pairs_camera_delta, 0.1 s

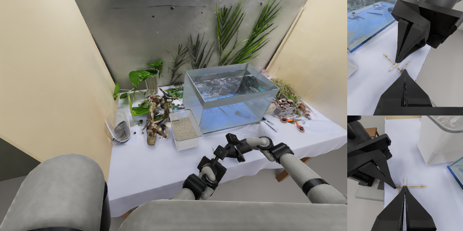R 213 183 715, -81 45 36, -8 -71 70, 1. L 198 216 700, 56 -4 83, 73 49 -47, 0. Base. Camera 663, 1 -70 -72

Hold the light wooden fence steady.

R: position x=+2 y=+6 z=+3 rotation rx=-0.3 ry=+0.1 rz=+0.2 grip=-1 | L: rotation rx=+0.0 ry=+0.1 rz=+0.1 | base forward=+0 left=+0 turn_left=+0.0
